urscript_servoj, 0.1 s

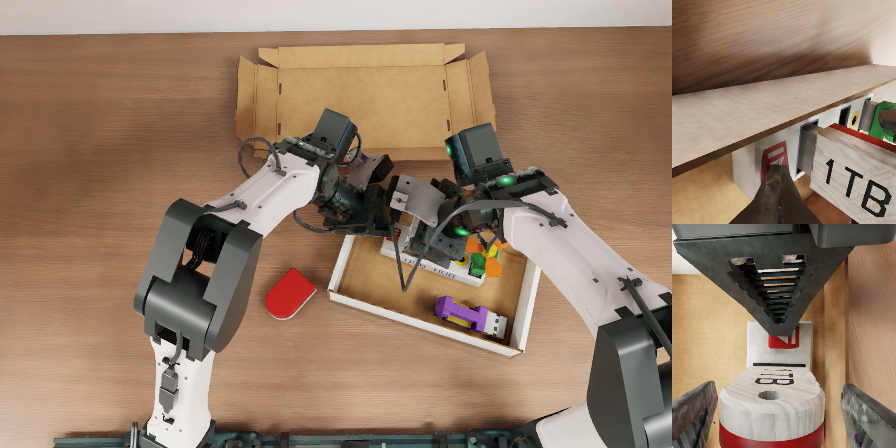R joints 17 96 64 -41 -20 -50, 322 -90 86, 14 41 -90, 94 -35 -1, 70. L joints -25 123 85 -41 44 -12, 337 -45 49, -19 -68 -71, -22 -67 71, 0. Camera 33 30 886, 35 1 -94, -1 -100 -1
servoj([0.3046, 1.6824, 1.1162, -0.7203, -0.3510, -0.8661]) # right
rq_move(66) # right
servoj([-0.4374, 2.1438, 1.4803, -0.7078, 0.7633, -0.2164]) # left
rq_move(255) # left

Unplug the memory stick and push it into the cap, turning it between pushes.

servoj([0.3084, 1.6764, 1.1016, -0.7117, -0.3489, -0.8629]) # right
rq_move(81) # right
servoj([-0.4501, 2.1823, 1.4655, -0.7108, 0.6861, -0.2276]) # left
